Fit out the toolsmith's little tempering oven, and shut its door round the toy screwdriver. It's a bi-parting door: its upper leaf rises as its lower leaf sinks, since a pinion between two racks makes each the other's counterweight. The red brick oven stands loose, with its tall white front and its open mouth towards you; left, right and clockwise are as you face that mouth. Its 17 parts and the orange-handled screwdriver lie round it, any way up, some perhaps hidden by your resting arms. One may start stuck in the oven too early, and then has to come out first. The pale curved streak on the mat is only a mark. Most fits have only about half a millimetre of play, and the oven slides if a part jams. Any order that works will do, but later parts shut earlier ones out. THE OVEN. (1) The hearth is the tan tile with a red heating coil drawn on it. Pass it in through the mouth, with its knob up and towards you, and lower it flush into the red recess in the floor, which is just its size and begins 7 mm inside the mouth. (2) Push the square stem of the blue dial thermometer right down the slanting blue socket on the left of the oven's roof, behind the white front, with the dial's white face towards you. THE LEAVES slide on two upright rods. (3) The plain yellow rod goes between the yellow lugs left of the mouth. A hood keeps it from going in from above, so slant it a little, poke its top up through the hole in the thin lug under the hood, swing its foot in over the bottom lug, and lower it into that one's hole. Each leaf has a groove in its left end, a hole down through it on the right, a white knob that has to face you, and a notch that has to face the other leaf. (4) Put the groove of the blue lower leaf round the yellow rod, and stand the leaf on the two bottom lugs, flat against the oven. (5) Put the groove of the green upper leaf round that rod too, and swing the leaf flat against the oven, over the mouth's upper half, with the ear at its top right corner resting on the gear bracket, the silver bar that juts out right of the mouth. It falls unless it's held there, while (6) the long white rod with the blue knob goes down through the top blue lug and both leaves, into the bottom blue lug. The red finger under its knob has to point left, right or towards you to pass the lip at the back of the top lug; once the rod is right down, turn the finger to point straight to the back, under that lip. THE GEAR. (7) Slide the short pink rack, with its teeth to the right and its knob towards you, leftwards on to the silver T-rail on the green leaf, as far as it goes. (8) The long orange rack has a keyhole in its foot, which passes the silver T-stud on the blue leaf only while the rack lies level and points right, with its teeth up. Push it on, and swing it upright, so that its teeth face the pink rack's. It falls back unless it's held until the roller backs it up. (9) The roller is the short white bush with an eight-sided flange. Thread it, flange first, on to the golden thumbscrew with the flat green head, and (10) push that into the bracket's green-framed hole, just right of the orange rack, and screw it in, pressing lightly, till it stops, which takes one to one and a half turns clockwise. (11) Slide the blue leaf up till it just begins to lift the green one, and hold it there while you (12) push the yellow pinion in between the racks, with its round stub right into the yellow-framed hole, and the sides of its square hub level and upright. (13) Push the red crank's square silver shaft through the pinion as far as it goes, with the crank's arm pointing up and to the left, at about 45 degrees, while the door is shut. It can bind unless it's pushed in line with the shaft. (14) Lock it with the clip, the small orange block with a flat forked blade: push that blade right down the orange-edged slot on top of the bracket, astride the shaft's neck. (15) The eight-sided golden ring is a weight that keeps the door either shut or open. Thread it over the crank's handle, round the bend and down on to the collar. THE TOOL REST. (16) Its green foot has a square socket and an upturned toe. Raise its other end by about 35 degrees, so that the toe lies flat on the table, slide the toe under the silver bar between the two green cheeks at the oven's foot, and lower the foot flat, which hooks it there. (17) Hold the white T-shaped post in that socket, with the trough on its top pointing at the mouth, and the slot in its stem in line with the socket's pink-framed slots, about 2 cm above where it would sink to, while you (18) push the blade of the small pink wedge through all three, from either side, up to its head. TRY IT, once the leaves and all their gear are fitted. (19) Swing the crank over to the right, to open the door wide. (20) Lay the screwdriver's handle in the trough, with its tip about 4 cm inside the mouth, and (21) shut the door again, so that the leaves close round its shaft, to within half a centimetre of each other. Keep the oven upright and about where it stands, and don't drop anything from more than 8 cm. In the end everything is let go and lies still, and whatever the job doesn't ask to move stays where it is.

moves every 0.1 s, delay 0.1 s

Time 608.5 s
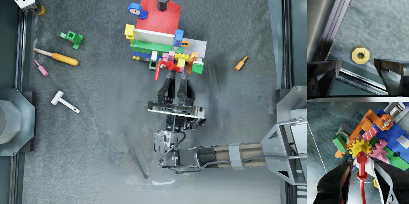C586 R513640281512497599424564511027 L401672338499600499453500588054

R494502464500497502500
R493505456500494502500
R493509444499488509500
R495511436498484516500
R499515433496483527500
